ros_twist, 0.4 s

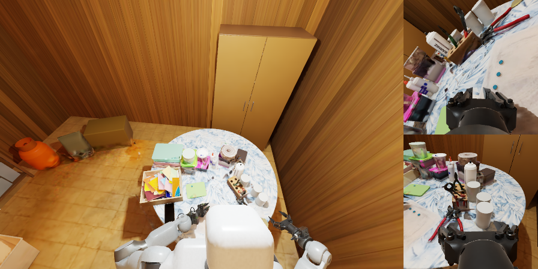R 294 -459 199, 76 28 -59, 37 -93 3, 89. L 409 -19 47, 60 -63 -49, -73 -17 -67, 28. Camera -45 54 1334, 69 -1 -72, 0 -100 1

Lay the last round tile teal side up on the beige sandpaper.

right_twist: {linear: {x: 0.000, y: 0.000, z: 0.000}, angular: {x: 0.00, y: 0.00, z: 0.00}}
right_gripper: {position: 0.089}
left_twist: {linear: {x: 0.098, y: 0.086, z: 0.007}, angular: {x: -0.08, y: 0.04, z: 0.45}}
left_gripper: {position: 0.029}
